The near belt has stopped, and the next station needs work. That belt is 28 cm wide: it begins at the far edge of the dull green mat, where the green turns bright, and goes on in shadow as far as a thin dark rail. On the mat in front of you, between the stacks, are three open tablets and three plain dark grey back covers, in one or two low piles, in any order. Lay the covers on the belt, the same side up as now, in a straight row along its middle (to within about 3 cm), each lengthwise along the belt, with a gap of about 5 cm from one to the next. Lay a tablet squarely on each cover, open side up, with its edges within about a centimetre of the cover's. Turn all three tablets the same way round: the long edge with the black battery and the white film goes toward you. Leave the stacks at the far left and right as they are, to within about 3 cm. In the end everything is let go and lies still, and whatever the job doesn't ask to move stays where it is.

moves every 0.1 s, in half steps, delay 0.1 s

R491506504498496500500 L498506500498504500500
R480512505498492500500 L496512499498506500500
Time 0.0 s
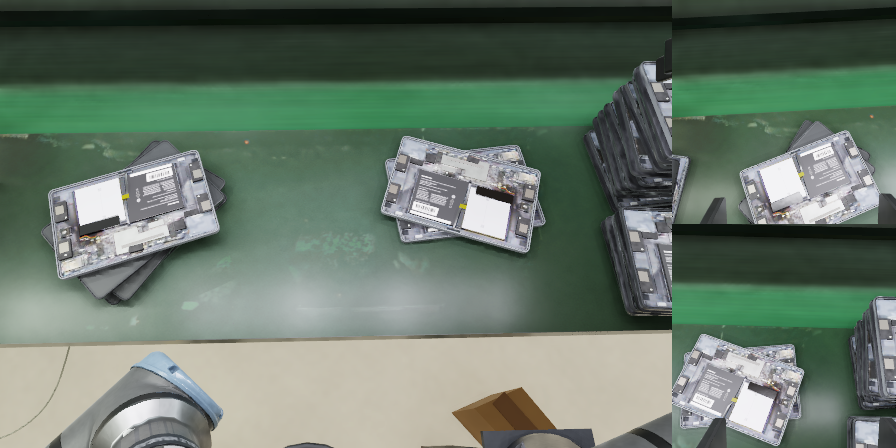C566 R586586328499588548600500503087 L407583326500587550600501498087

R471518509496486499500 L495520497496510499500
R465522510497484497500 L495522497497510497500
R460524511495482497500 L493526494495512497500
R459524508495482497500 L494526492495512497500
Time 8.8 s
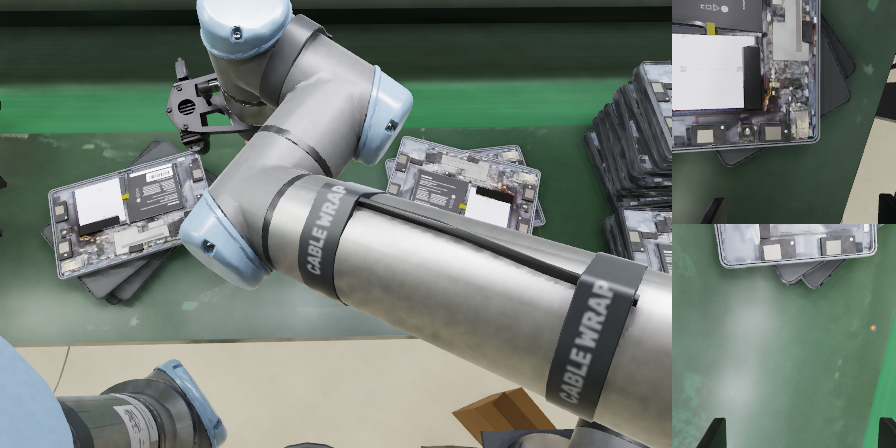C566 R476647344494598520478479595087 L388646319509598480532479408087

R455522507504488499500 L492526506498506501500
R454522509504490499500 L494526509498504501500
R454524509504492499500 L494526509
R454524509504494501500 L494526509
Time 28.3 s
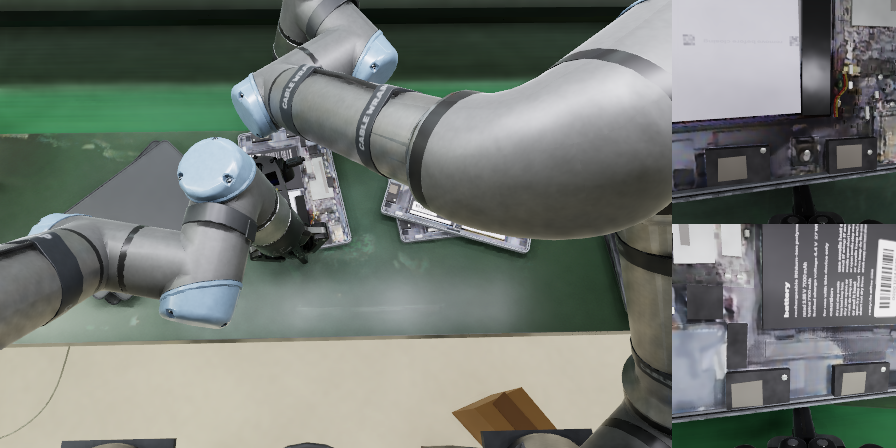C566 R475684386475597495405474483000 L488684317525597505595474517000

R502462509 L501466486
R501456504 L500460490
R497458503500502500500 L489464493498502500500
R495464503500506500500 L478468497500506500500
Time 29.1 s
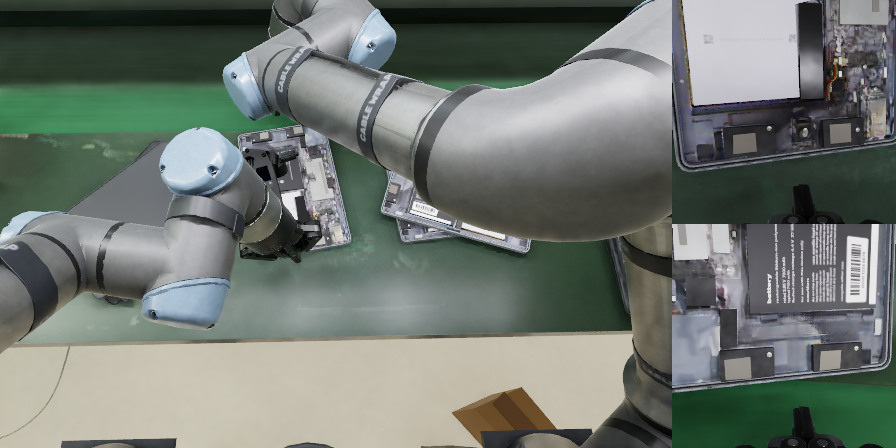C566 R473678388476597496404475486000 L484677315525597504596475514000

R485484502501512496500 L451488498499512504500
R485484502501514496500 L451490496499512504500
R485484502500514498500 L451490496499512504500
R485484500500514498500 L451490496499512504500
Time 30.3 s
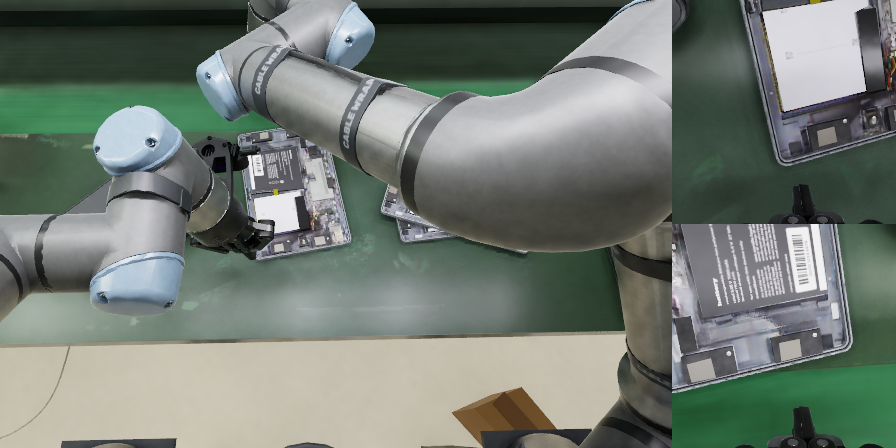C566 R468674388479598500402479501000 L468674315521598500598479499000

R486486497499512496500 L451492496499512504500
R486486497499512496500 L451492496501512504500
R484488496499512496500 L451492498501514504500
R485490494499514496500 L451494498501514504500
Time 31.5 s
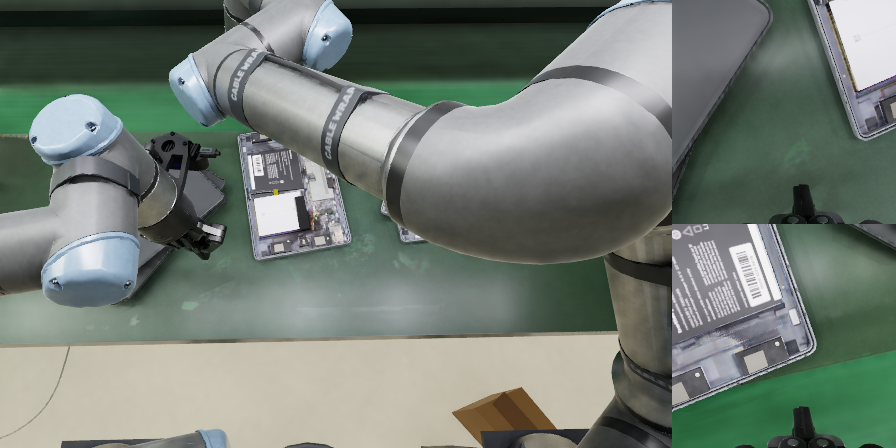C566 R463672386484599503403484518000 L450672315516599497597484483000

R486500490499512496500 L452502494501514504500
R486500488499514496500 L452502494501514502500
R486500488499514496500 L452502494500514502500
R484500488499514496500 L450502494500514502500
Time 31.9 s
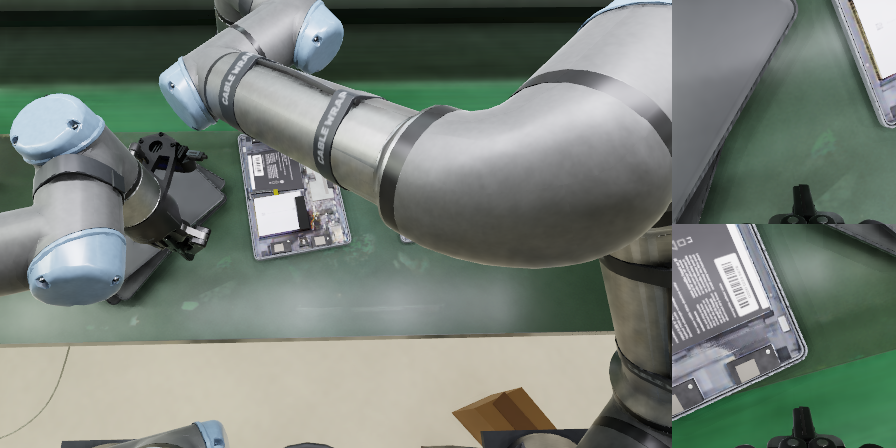C566 R461672385486599503404486524000 L443672314514599497596486476000

R484500488499514498500 L451502492499514504500
R484502488499514498500 L450500494501514504500
R485502486499514498500 L451500492501514504500
R485502486499514496500 L451500492501514504500
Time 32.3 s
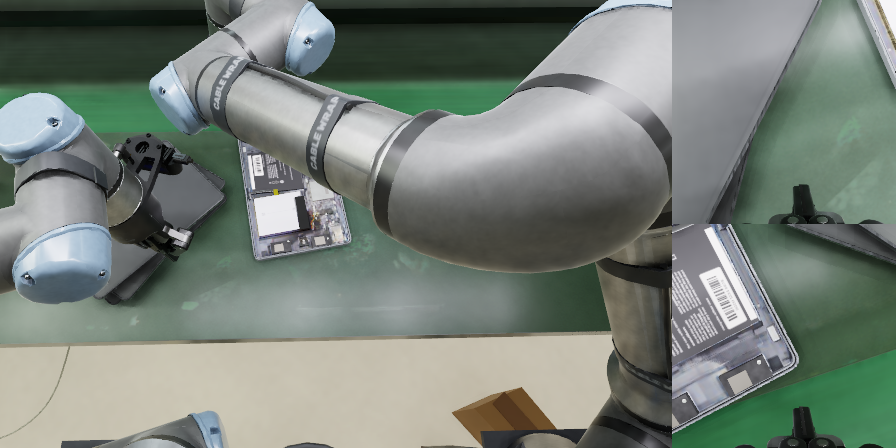C566 R459672384487599504405487529000 L438672314513599496595487471000

R485502484499514496500 L452502492501514502500
R485500484499514496500 L452502494500514502500
R485500484499514496500 L452502494500514502500
R485500484499514496500 L452502494500514502500
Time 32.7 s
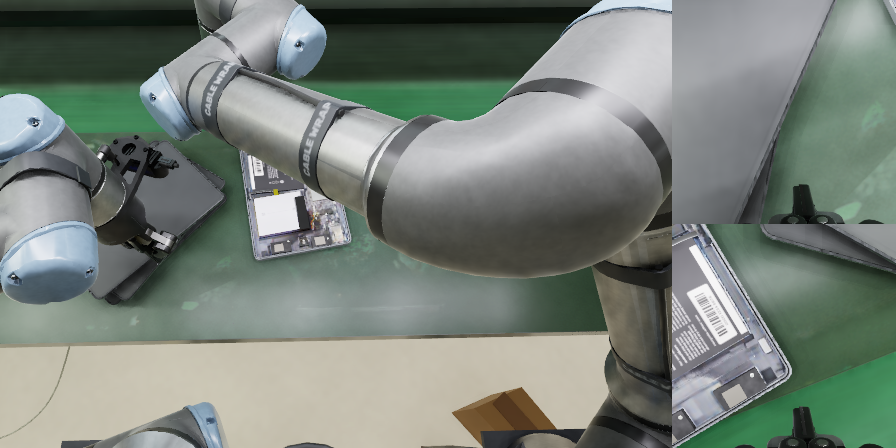C566 R457672382489599504407488534000 L432672314511599496593488466000

R486500482497514495500 L452502494501514504500
R484500482497514497500 L450502494501514504500
R484500482497514497500 L450500494501514504500
R484502480499514498500 L450500494501514504500
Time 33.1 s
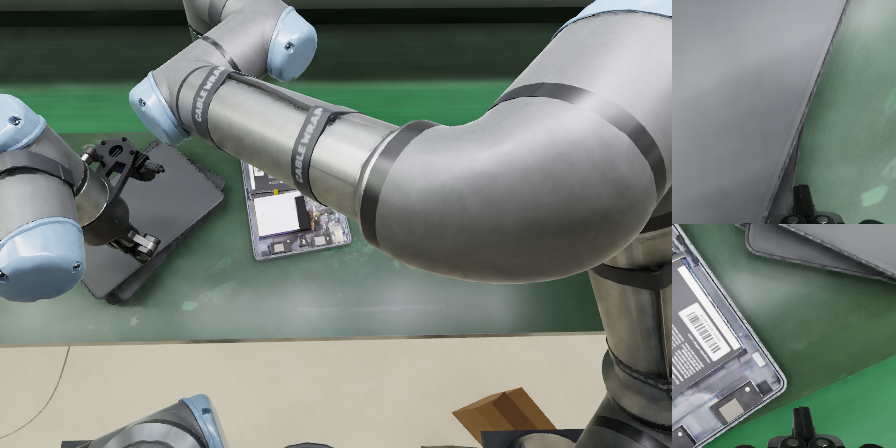C566 R455672380491600504409490540000 L425672313509600496591490459000

R484502480499514496500 L450500494501514502500
R484502480499514496500 L452502494501514502500
R485502478497514495500 L452502494501514502500
R485500478497514495500 L452502494501514502500
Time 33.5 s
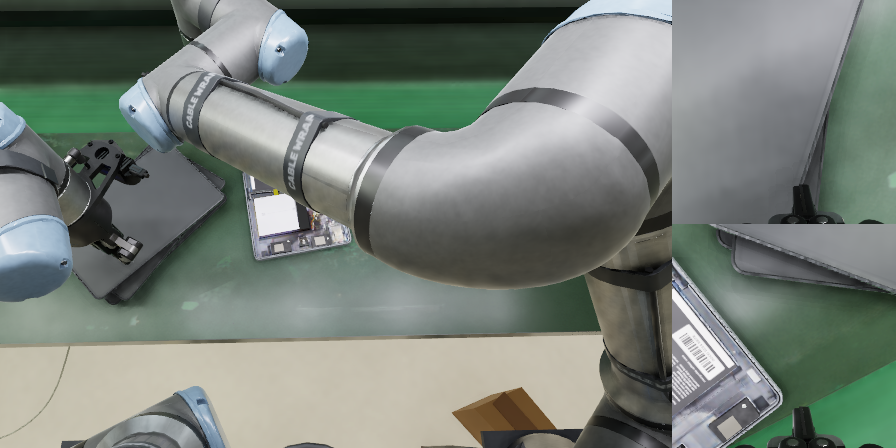C566 R453672377493600504411492546000 L419672313507600496588492454000

R485500478497514497500 L452502494501514502500
R485500478497516497500 L452502494501514502500
R484500475499516498500 L452502494501514504500
R484500475499516496500 L452502492501514504500
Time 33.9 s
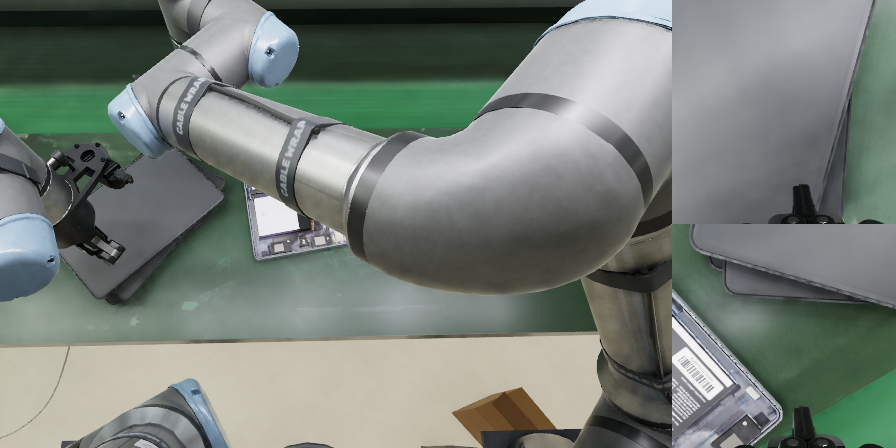C566 R451672375494600503414493551000 L414672313506600497586493449000

R484500475499516496500 L452502492501514504500
R484500473497514495500 L451502492503516503500
R484498473497514497500 L451502492503516503500
R482498473497514497500 L451502492503516503500
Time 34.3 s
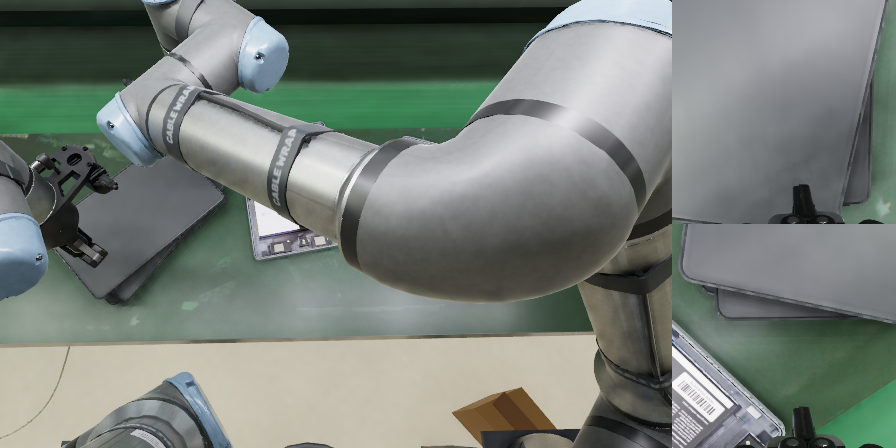C566 R449672372496600503418495557000 L408672312504600497582495444000

R482498473497514497500 L452502492501514502500
R484498473499514498500 L454502493501514502500
R487498478499512498500 L464502495501512502500
R489500479499512498500 L467502494501510502500
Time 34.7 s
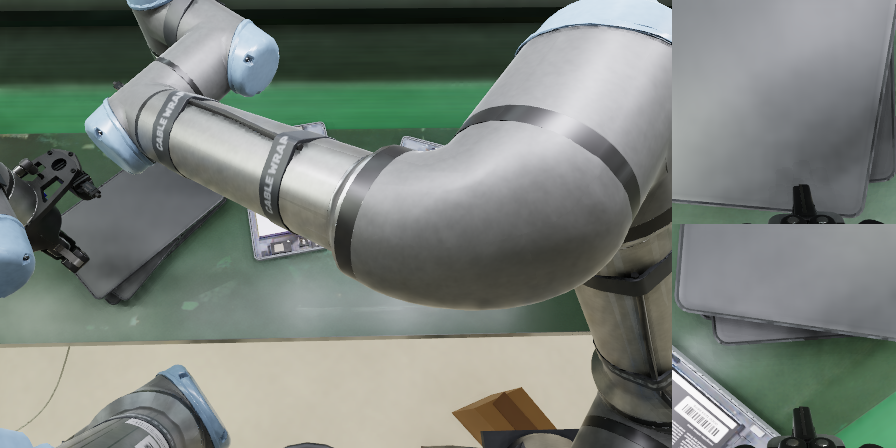C566 R447672369497600502421497561000 L403672311503600498579496439000

R488498481499510498500 L470502495501510502500
R490498481499510498500 L470502495501510502500
R490498481499510498500 L472502495501510502500
R490496483499508498500 L474502496502508500500
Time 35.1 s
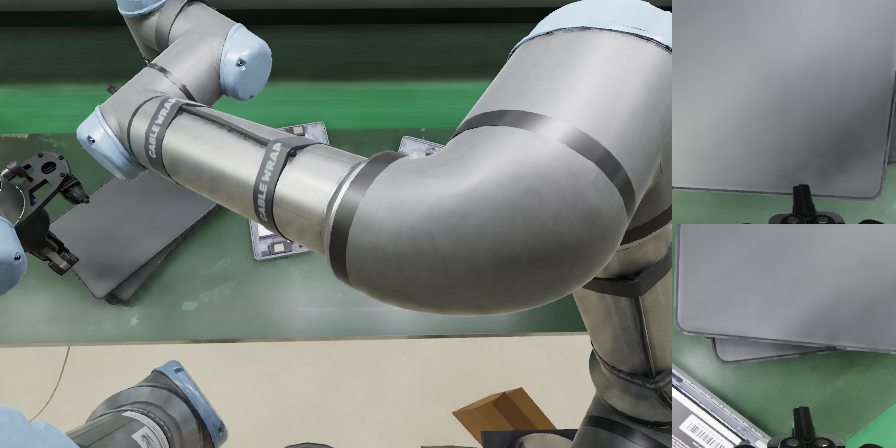C566 R445672366498600501424498565000 L398672311501600499576498435000

R493496486498506500500 L481502495500506500500
R493498488498506500500 L483504496500506500500
R493500488 L484504496
R493500488498506500500 L484506496500506500500
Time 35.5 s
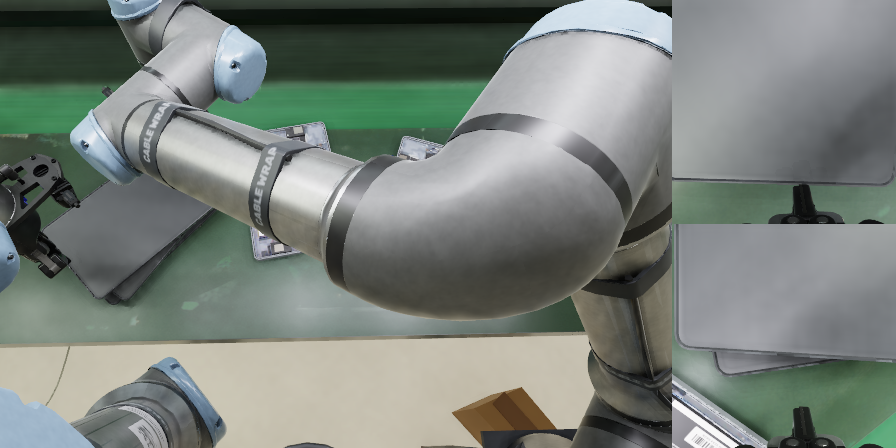C566 R444672365499600501426499567000 L396672311501600499574498433000

R493502488 L484506496
R495502488 L486506497
R495502488500504500500 L486506497502504500500
R497504489500504498500 L488506497
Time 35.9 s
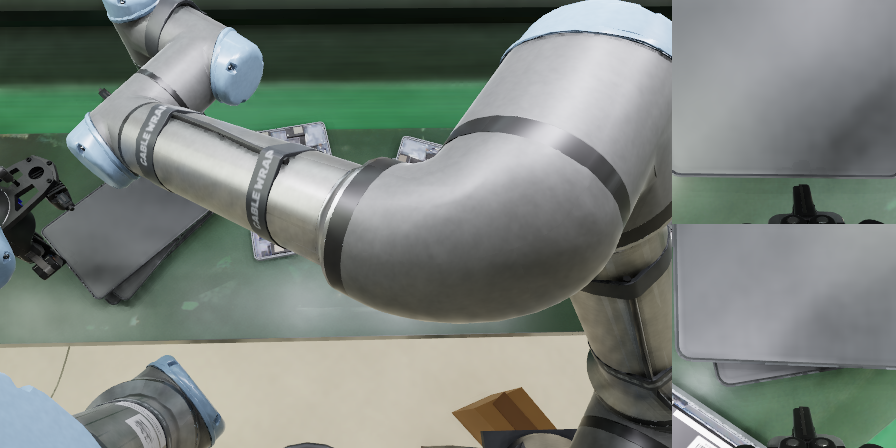C566 R444672364499600501427499568000 L394673311501600499573499432000

R496504491 L491506496500504500500
R498504491499504498500 L493504496
R498502493 L493504496500504500500
R500502494 L495504497
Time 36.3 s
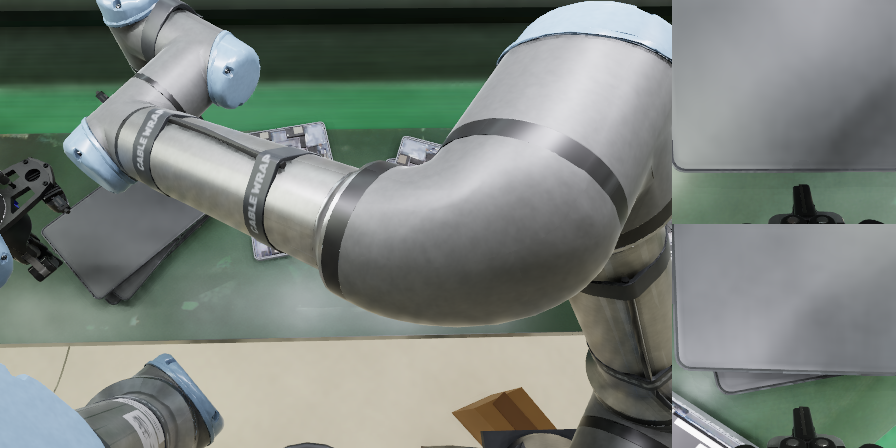C566 R443673363500600501428499569000 L392673310501600500572499431000

R499504496 L495504497
R499504496500502500500 L495506497
R499506496 L497508497
R500506494 L497508497
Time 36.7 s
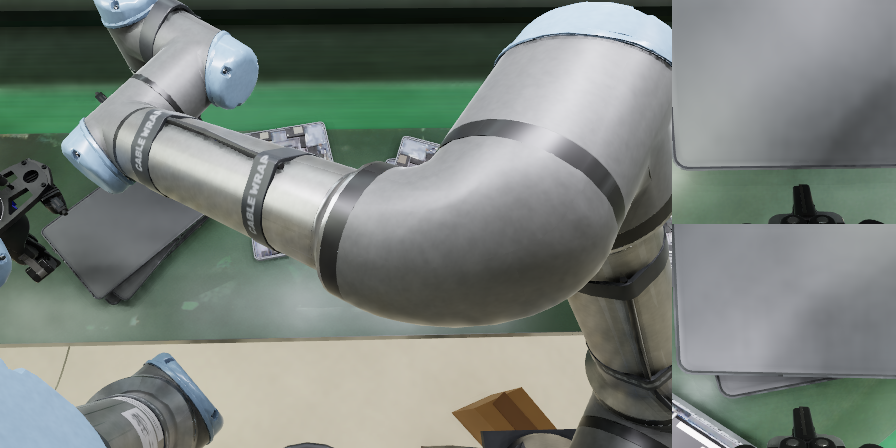C566 R443673362500600500429500570000 L391673310500600500571500430000

R500508494500502500500 L497508497500502500500
R500508494 L497508497
R499508496 L497508497
R499508496498502500500 L497508497
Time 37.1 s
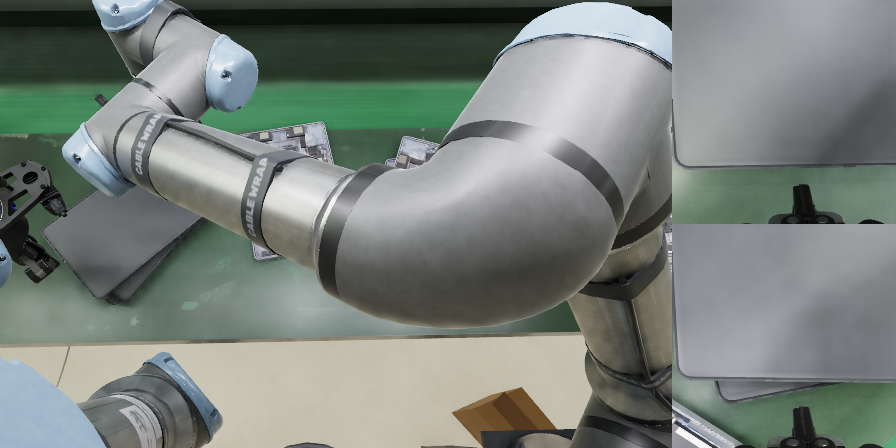C566 R442674362500600500429500570000 L391674310500600500571500429000

R499506496 L497508497
R501506496 L499506496
R501504496 L499504496
L501504496
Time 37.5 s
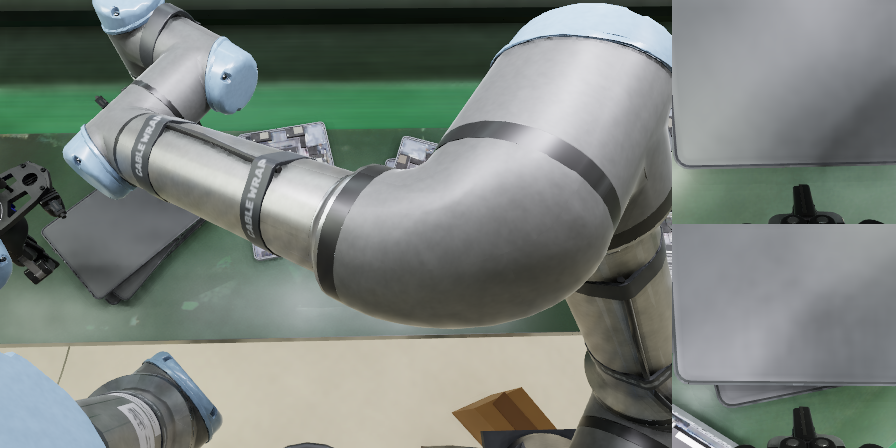C566 R442674361500600500429500571000 L390675310500600500571500429000

L501504496
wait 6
R500508500 L500508500
R500516502 L500516500
R500522502 L500522500
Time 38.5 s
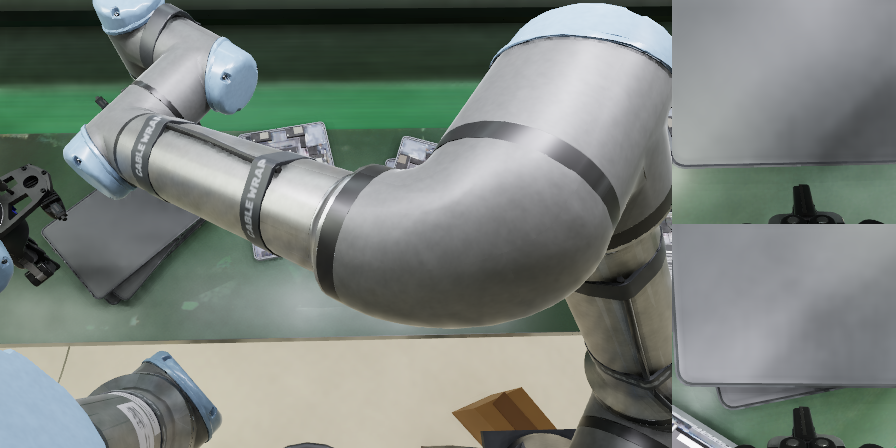C566 R442675361500600500430500571000 L390676310500600500571500429000

R500526502 L500526498
R500522502 L500524498
R500518502 L500518498
R500512502 L500512500
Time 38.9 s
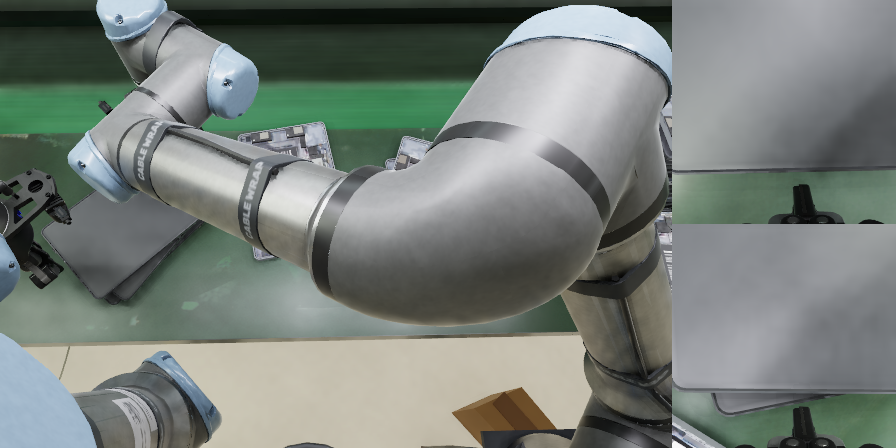C566 R442678361500600500430500571000 L391679309500600500571500429000

R500510500 L500510500
R498510500 L501510502
R499508498 L503508503
R497506497 L503506505
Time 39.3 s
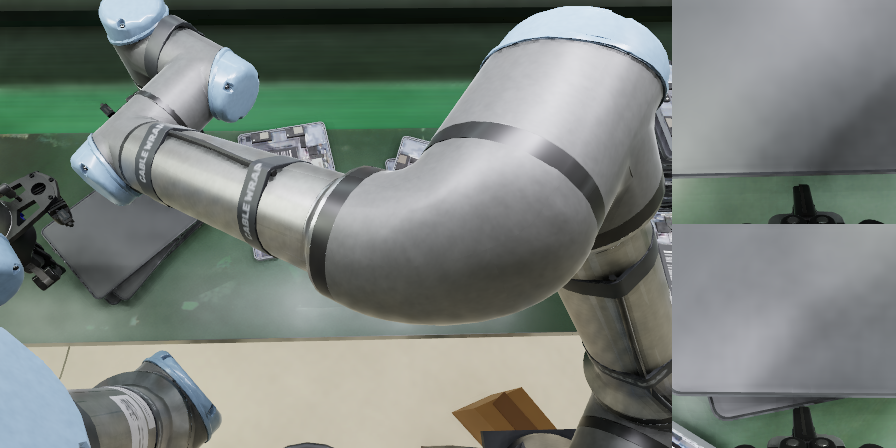C566 R442679361500600500430500571000 L390680310500600500571500429000

R495504497 L505502505
R495502497 L505500505
R495502497 L505500505
R495500497 L505500505
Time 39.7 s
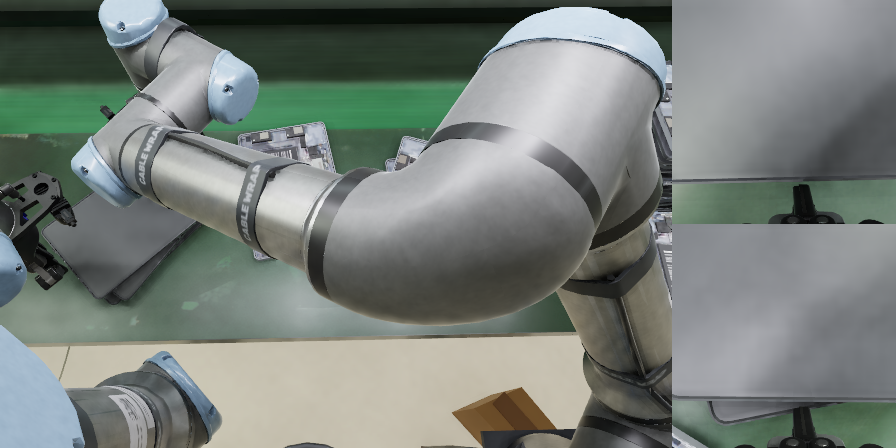C566 R442679361500600499430500571000 L391680310501600500571499429000

R491500494 L505498505
R492500492 L502498507
R491500494 L502498507
R495498497 L501498504
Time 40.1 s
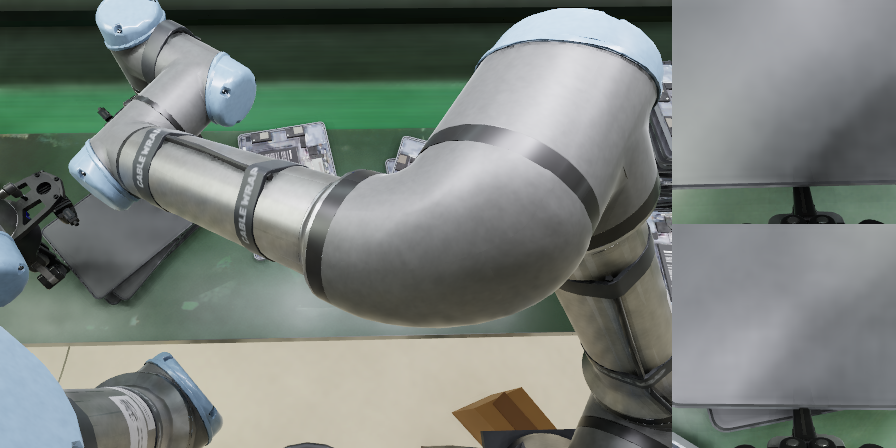C566 R441679360500600500430500571000 L392680310501600500571499429000

L501498504
L501498504
L501498504
R499486498 L501486504
R499474498 L501474504
R499466498 L501466504
R496468499 L501470504
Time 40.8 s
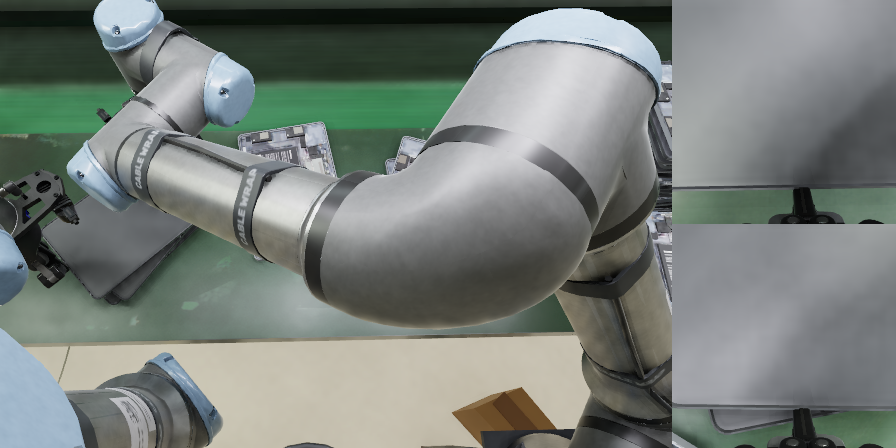C566 R441679360501600499430501571000 L392679310500600499571499429000

R496474501 L501478504
R496482501 L501486502
R496486499 L501492502
R496490499 L501494502
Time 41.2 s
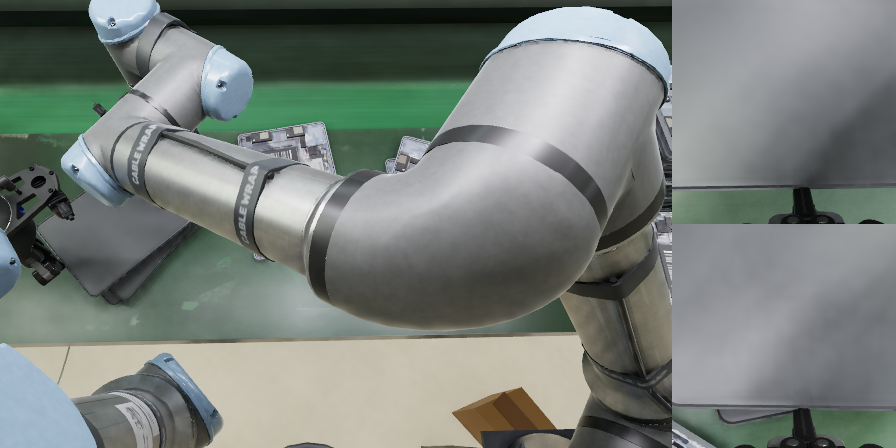C566 R441677360501600500430501571000 L392677310500600499571499429000

R496490499 L501496504
R496492499 L501496504
R496492499 L501496504
R496492499 L501496504
R496492499 L501498504
R496492499 L501498504
R496492499 L501498504
R496492499 L501498504
R496492499 L501498504
R496492499 L501498504
R507494504 L507498512502502500500
R518496509500504502500 L514498520502504500500
R526498511 L520500528502506500500
R533500515500508502500 L524500535502508500500
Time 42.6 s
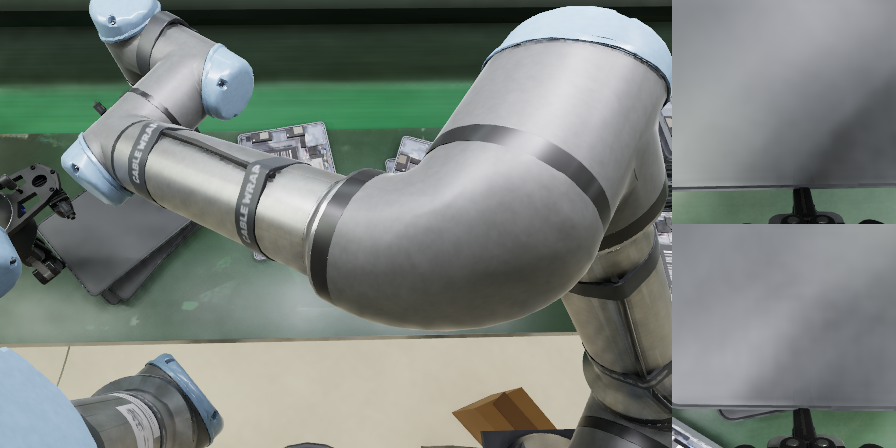C566 R442676360501600500430501571000 L393677311500600499570500429000

R536498519500508502500 L525498539502510500500
R538498522500510500500 L527498542500510500500
R537496524500510500500 L526498544500510500500
R537494524500510500500 L528498546500510500500
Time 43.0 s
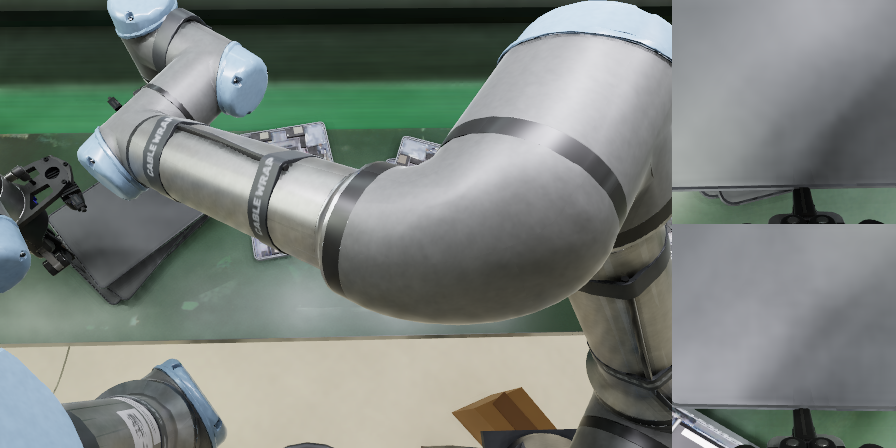C566 R447677363501600499433501574000 L395677315500600499567500426000

R537494524501508502500 L528498546502510500500
R539494524501508502500 L528498546502510500500
R539494524501508502500 L528498546502508499500
R539494524500508502500 L528498546502508499500
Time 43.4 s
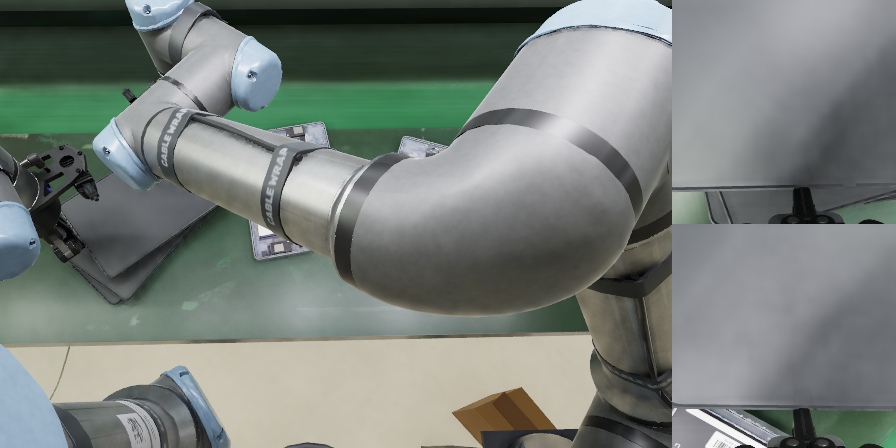C566 R452677365501600500436501576000 L398677320500600499564500424000

R539494526500510502500 L530498547500508498500
R539494526500510502500 L529498549500510498500
R537494526500510502500 L529498549500510500500
R537494524500510500500 L530498547500510500500
